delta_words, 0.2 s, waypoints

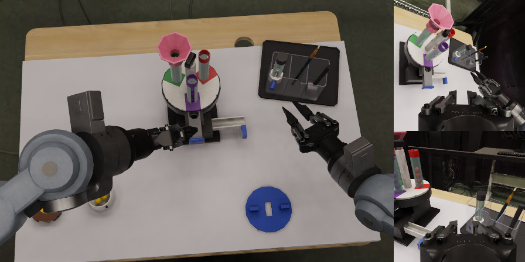R 199 1028 400, -44 45 78, 87 0 49, 24. L -14 865 292, 58 71 40, 79 -61 -6, 20. Camera 1147, 0 95 32, 100 0 0

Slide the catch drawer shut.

R left 15 down 9 near 13 tipnear 1 cw 1 tipright 1 open 1 L right 0 tipaway 0 open 1
